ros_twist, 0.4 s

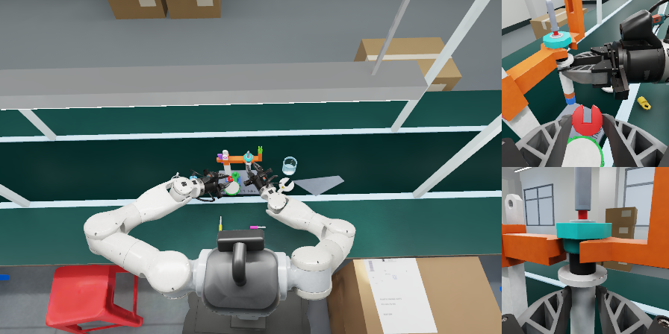R 561 -24 198, 87 49 1, 49 -87 1, 22. L 460 72 230, 44 -73 -51, -88 -47 -8, 28. Camera -152 -30 1395, 50 0 -86, -2 -100 -1

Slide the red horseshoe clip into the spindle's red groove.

right_twist: {linear: {x: 0.000, y: 0.000, z: 0.000}, angular: {x: 0.00, y: 0.00, z: 0.00}}
right_gripper: {position: 0.000}
left_twist: {linear: {x: 0.061, y: -0.048, z: 0.082}, angular: {x: 0.93, y: 0.46, z: -0.25}}
left_gripper: {position: 0.000}
